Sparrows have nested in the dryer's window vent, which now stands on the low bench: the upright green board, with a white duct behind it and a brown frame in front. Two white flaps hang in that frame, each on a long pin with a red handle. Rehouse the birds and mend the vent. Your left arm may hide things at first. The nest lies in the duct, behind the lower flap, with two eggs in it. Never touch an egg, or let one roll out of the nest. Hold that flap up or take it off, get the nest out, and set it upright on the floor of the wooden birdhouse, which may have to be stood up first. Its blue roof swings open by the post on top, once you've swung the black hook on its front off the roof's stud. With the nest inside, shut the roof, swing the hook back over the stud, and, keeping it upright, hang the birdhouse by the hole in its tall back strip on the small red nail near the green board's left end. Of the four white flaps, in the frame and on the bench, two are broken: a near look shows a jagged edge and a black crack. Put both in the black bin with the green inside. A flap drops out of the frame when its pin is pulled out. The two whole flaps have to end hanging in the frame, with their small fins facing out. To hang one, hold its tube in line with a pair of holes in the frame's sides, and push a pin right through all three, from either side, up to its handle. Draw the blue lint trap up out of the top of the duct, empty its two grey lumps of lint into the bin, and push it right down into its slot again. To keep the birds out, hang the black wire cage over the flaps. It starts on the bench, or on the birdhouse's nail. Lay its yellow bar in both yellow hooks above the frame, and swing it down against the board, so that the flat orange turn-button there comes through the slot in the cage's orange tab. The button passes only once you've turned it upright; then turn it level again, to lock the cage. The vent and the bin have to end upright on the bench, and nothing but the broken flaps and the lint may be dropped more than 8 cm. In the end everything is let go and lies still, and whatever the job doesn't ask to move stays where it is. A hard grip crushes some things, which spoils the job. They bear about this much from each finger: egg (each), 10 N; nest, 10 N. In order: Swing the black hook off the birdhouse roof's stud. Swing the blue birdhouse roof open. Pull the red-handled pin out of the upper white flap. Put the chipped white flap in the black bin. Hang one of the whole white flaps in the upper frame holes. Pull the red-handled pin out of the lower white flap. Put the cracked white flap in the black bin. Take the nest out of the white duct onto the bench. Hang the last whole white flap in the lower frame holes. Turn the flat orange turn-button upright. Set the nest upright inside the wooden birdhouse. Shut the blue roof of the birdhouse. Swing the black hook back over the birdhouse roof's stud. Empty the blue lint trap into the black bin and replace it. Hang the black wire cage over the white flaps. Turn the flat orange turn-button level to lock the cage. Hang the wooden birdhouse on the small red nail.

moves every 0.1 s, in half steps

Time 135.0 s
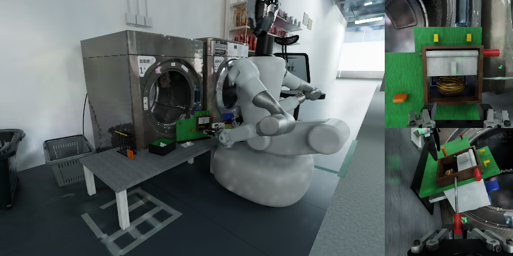C517 R562602627403520515485406531015e715541612 L524607598466515593594500534065e593558457

L476494546502494502500
L478492545504494501500
L482494539502494498500
L482494537
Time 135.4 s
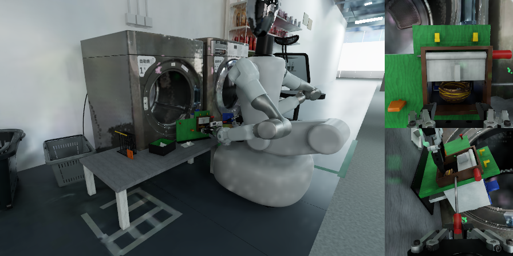C517 R562602627403520515485406531015e715541612 L521607605463515592593500538065e593564463

L485492534502496500500
L483494531502494500500
L488494528
L488494526502496500500
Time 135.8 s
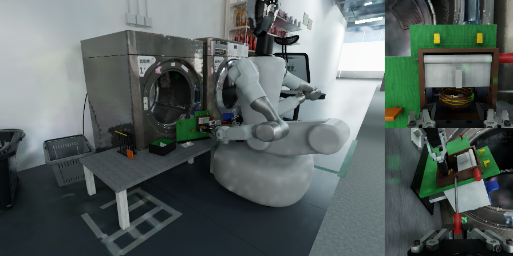C517 R562602627403520515485406531015e715541612 L518607611460515590591500541065e593568468

L492496517
L495498515e489510506
L493498513e487510505
L491498514
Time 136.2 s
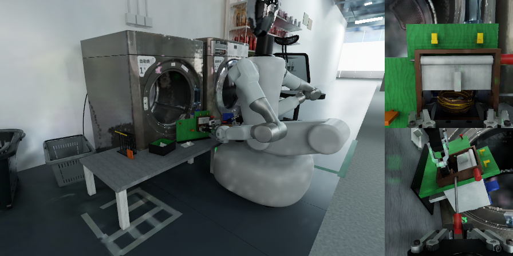C517 R562602627403521515485406531015e715541612 L517607614459514590591499541065e593570470

L489496514500498500500
L487494514502496500500
L487494514
L490496510
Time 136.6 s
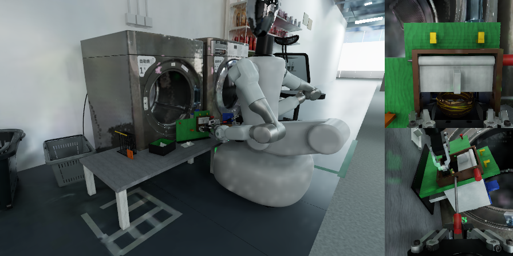C517 R562602627403521515485406531015e715541612 L516607616458514590591499542064e592572472

L492496507500498502495
L495496503500498502495
L496494501
L500496502
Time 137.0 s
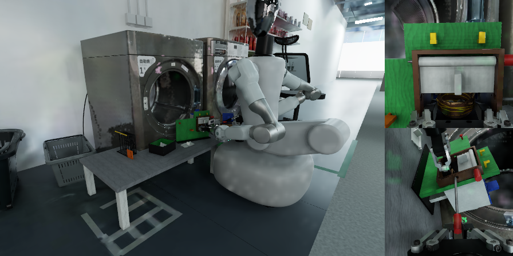C517 R562602627403521515485406531015e715541612 L515607616457514589590500543060e592572473

hold
L500500500
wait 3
L503498496
L506498493
L509500486
L510504482
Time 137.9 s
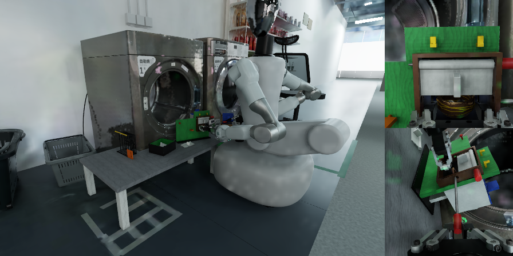C517 R562602627403521515485406531015e715541612 L516606615457513589590500543060e593571472

L507504485e493490482
L505504485e493490482
L509502486
L509504486
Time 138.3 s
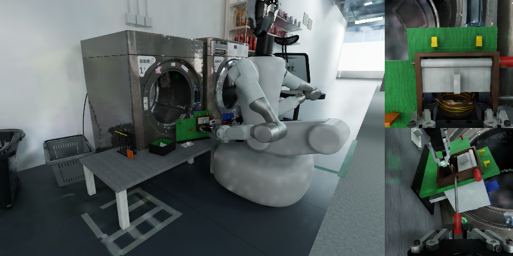C517 R562602627403521515485406531015e715541612 L517606613457513589590500543060e592570469

L507506487
L505508487
L502506490498502500506
L502506492498502498506
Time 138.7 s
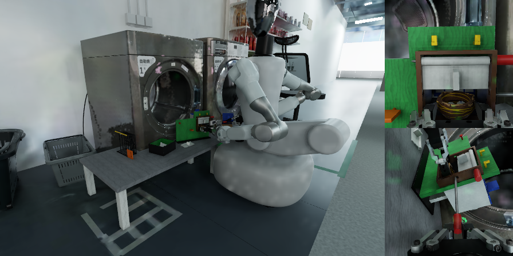C517 R562602627403520515485406531015e715541612 L518606612458514590590500543062e593569468

L501504496498500500505
L501504496
L503502496
L502502498
